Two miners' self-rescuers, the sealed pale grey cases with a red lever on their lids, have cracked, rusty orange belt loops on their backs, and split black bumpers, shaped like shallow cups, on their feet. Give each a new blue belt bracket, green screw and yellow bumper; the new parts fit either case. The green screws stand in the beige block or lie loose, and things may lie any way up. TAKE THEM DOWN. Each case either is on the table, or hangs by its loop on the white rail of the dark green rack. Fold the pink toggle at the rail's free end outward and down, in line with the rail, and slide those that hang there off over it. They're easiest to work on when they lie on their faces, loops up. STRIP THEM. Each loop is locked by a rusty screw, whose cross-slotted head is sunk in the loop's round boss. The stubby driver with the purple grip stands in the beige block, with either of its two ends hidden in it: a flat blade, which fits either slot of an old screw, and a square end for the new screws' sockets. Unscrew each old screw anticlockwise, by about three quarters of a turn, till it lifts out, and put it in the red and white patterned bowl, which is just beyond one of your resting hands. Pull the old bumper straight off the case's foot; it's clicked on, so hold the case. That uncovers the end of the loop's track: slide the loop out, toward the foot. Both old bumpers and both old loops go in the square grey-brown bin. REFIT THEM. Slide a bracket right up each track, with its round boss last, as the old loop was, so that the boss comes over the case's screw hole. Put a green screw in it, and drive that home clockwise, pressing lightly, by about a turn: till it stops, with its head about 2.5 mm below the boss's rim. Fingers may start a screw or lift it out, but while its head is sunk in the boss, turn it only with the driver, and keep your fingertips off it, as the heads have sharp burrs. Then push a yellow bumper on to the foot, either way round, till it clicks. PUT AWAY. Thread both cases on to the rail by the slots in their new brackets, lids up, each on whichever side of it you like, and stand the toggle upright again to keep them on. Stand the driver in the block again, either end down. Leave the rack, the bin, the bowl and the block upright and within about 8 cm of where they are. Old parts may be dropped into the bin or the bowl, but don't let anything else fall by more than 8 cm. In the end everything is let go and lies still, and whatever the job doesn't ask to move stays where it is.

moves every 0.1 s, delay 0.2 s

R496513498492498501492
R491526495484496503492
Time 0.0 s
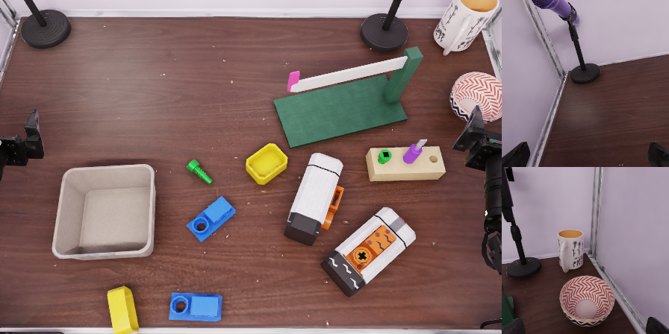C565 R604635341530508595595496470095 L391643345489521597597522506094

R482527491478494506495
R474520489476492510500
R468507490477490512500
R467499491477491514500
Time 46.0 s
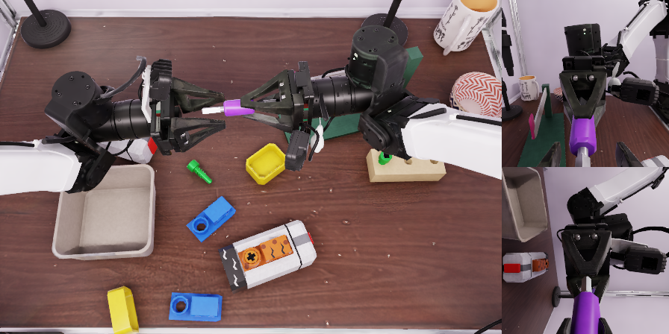C565 R494621332401508490491400502021 L491620331599490506506500400043

L504504506497497501500
L501503506498497501500
L500503505498497501500
L500503505498497501500
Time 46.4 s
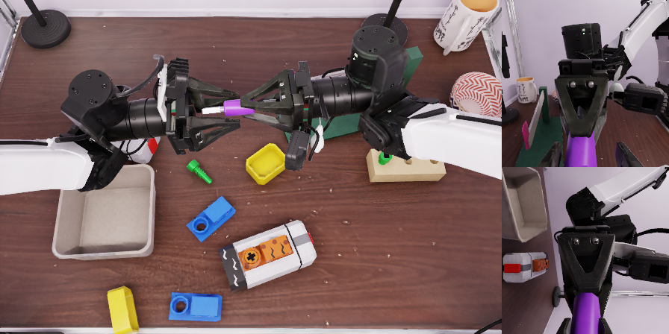C565 R494621332401508490491400502021 L494620331599490506506499400043

L500503505498498501500
L500504505498498502500
L500503504498498501500
L500503503
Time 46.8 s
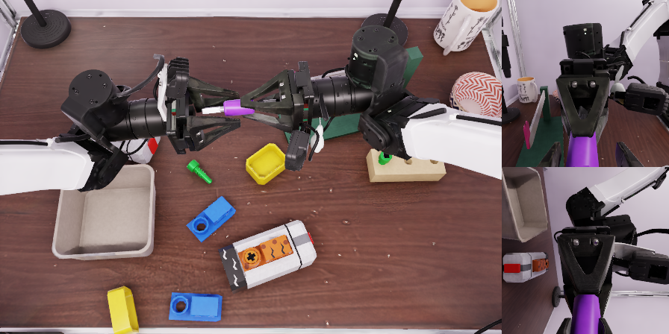C565 R494621332401508490491400502021 L494620332599490507507499400043

L500501502
hold
hold
hold
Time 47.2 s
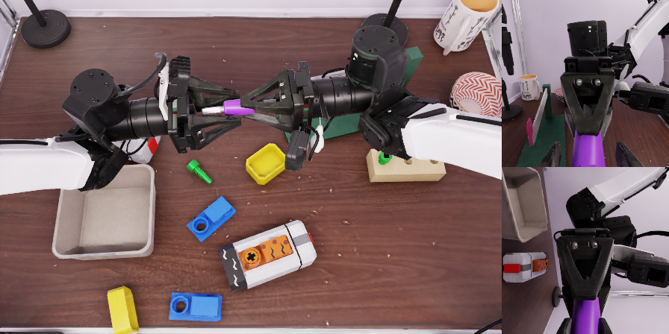C565 R494621332401508490491400502021 L494621332599491509509498400043

hold
L500500499500500500460
L500500499500500500460
L500500499500500500476
L500500499500501500480
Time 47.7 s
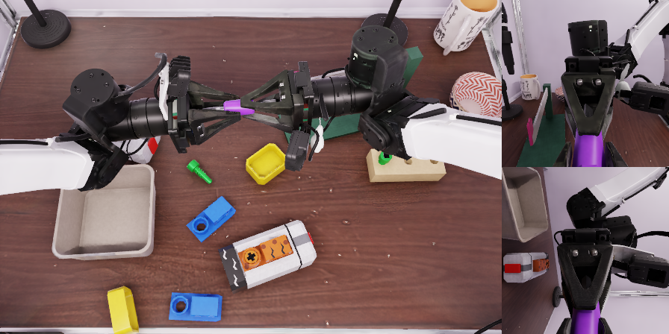C565 R494621332401508490491400503021 L494621333599491509509498400021

L500500499500501500480
L500500499500500500480
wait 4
R500500500500500500520
R500500500500500500520
R502500501500500500519
R503499501
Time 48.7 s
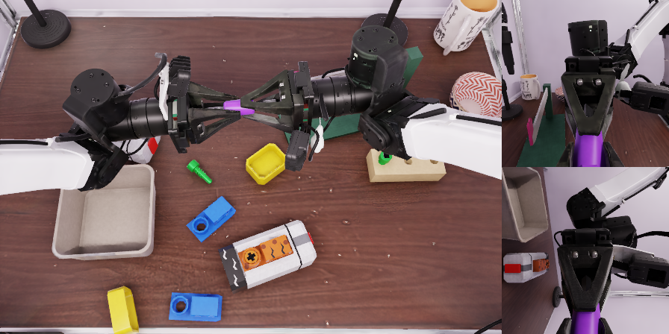C565 R494621331401509489491400503039 L495621332599491509509498400021

R510499501500499500500
R518498501500498500500
R531495501 L499501501
R542491503 L499501501
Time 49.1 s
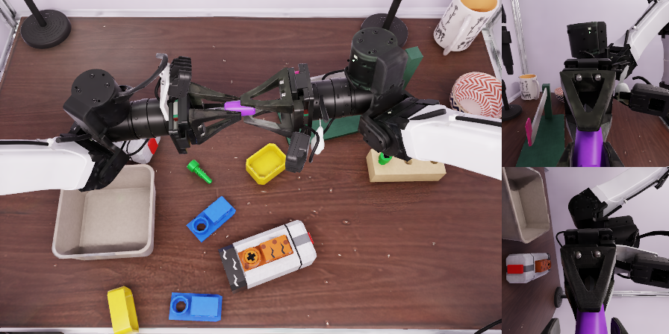C565 R495623331401509489490401505040 L495621332599491509509498400021

R543487503 L496503504499498502490
R538486502503499501500 L494506507499496503490
R522485498504498501500 L484515511496490509490
R511486495504498501500 L474522514493485515490
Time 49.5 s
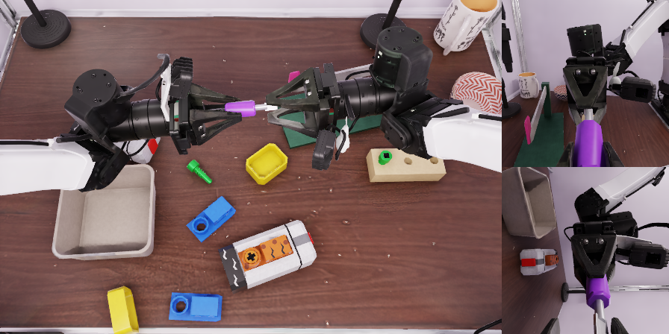C565 R507623333401510490490401507041 L495622332599492509509496400021

R506488495504498502500 L459525513490480522490
R505490497504498502500 L448519514491477526490
R504489497504498502500 L442516511492477530490
R504487499505499502500 L440521507491479533490
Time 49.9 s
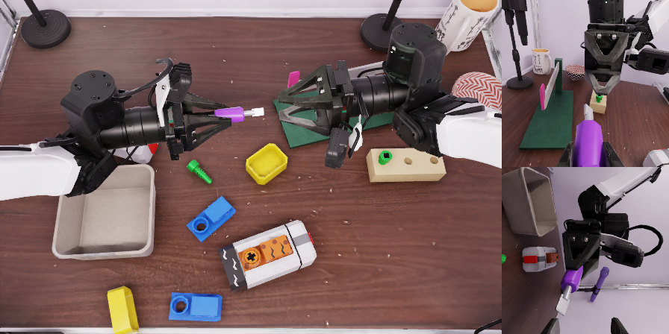C565 R508623333401510489489401507041 L486629336596510525526490404021

R504487499504499502500 L440527503489482536490
R503489500503500502500 L439529501487484537490
R502494501 L439521502487487538490
R500499501 L439512502489490537490
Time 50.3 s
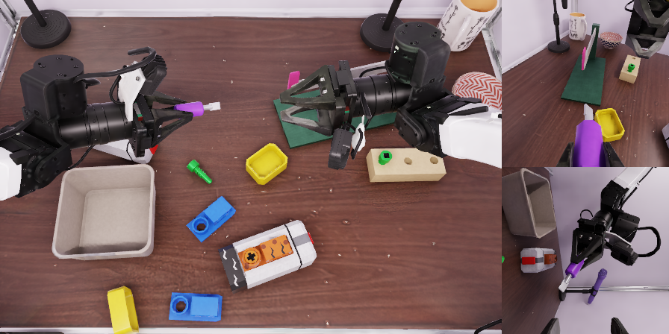C565 R509620332401509488491401504041 L470633338582540541548494412021

L439507500488493538490
L438507497487496538490
R500501502 L439507495484499538490
R500502501 L439512495481501539490
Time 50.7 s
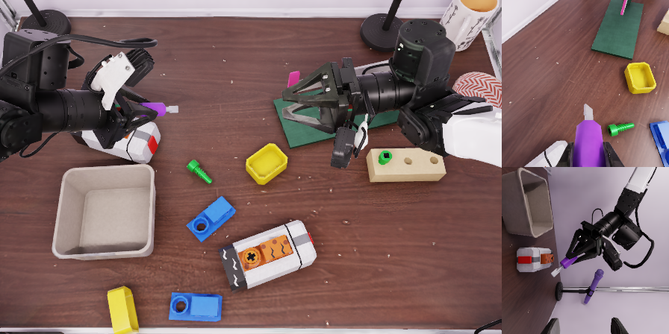C565 R509619332401508488491400502041 L453634341558568544557504418021

R500502501 L438518493476504539490
R500502501 L438518489474506539490
R500502501 L439513491473508536490
R500502502 L442508493473509533490
